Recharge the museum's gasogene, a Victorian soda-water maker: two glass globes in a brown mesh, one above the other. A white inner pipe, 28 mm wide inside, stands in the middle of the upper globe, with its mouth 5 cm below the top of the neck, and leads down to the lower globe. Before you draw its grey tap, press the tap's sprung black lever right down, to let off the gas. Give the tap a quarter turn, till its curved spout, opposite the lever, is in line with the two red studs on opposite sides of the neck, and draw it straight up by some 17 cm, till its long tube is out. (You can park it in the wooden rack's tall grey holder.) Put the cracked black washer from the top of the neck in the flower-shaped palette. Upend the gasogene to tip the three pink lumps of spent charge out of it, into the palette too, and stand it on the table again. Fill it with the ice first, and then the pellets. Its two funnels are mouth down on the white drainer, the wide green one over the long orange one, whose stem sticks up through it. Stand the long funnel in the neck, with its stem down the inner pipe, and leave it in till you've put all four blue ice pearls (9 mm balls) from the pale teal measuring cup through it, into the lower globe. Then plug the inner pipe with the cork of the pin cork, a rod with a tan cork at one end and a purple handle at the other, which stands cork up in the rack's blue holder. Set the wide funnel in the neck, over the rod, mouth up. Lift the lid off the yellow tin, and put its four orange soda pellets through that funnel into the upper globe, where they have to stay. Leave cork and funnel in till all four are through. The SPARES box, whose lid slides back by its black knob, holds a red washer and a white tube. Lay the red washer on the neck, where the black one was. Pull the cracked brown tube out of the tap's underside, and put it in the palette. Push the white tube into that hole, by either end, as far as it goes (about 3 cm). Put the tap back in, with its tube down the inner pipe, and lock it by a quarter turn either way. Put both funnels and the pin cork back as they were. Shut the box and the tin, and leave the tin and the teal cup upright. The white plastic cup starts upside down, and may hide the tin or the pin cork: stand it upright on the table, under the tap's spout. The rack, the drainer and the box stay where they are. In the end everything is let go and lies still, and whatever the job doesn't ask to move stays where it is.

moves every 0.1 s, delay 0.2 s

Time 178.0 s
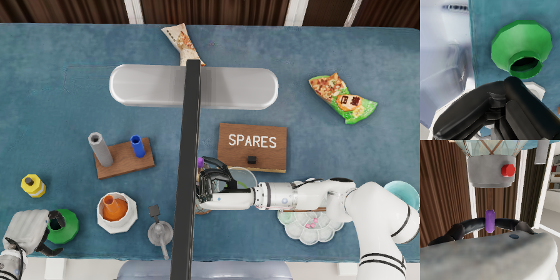C566 R493739346449500586414498449013e575701305 L412784316549587501498500600050e380686277

R500506500
R500505500
R500505500
R500506500
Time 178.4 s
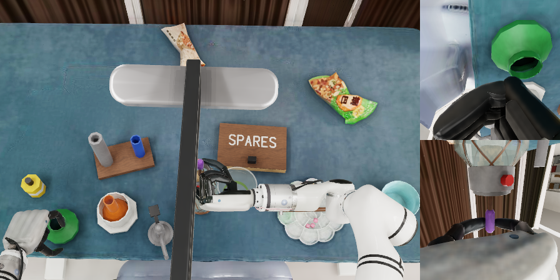C566 R493741346449500586414498449013e575704305 L412784316549587501498500600050e380686277

R500506500
R500506500
R500506500
R500505500
